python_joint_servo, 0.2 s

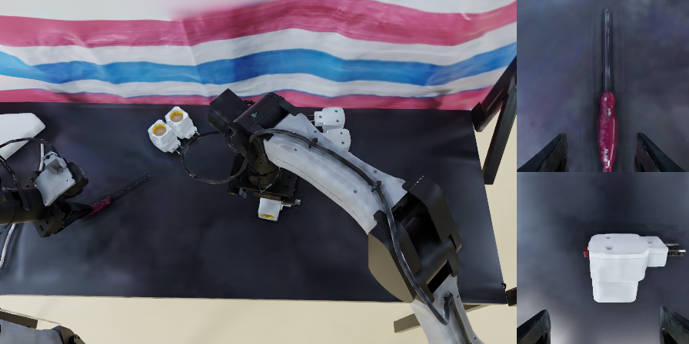R joints 45 129 115 -77 -3 56, 298 4 85, -6 2 -100, -18 -98 -1, 69. L joints 28 93 50 -41 38 79, 293 349 59, 36 -50 -79, -81 -59 0, 43. Camera 1 -8 877, 39 3 -92, 2 -100 -2
right.servo_j([0.791, 2.255, 2.008, -1.349, -0.057, 0.972])
right.gripper.move(0.069)
left.servo_j([0.488, 1.624, 0.876, -0.710, 0.656, 1.387])
left.gripper.move(0.043)

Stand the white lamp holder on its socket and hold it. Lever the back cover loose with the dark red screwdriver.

right.servo_j([0.781, 2.273, 2.032, -1.418, -0.117, 0.952])
right.gripper.move(0.070)
left.servo_j([0.493, 1.635, 0.874, -0.722, 0.689, 1.400])
left.gripper.move(0.042)
